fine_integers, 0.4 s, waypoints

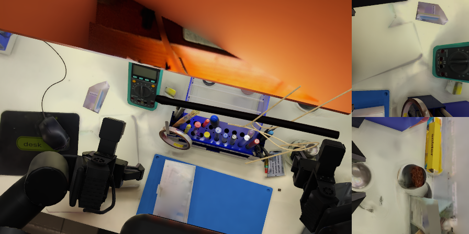R 394 -265 93, 69 3 -72, 4 -100 0, 44. L 244 192 114, 34 0 -94, 0 -100 0, 107. Camera 163 20 1192, 20 6 -98, 26 -97 0
39375,-26502,9309,-29004,-642,-11625,4386,24383,19161,11392,30947,-53,5358,10660

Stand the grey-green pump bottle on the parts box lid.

29320,-24278,14918,-28350,-3604,-11237,2976,24392,19141,11381,30942,-49,5357,10660
